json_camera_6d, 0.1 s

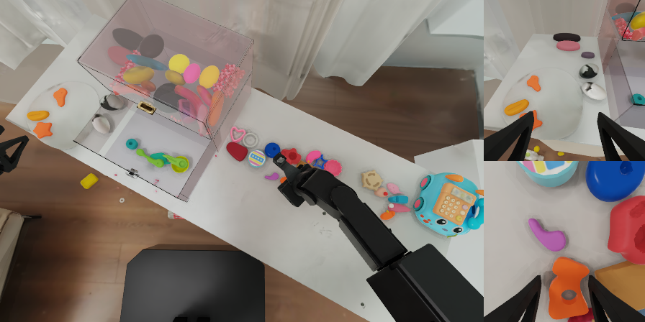R 140 67 673, -19 5 98, 71 -68 17, 50. L -562 -62 548, 32 -69 65, 93 36 -8, 68. Camera 686, 1 -24 -97
{"right": {"position": [0.140, 0.067, 0.673], "rotation": [-0.678, -0.729, -0.094, 0.710, -0.683, 0.173], "gripper": 0.050}, "left": {"position": [-0.562, -0.062, 0.548], "rotation": [0.175, -0.630, -0.757, 0.930, 0.357, -0.083], "gripper": 0.068}}

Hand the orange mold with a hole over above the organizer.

{"right": {"position": [0.141, 0.070, 0.682], "rotation": [-0.671, -0.736, -0.087, 0.718, -0.675, 0.170], "gripper": 0.051}, "left": {"position": [-0.562, -0.062, 0.549], "rotation": [0.175, -0.631, -0.756, 0.931, 0.357, -0.083], "gripper": 0.069}}
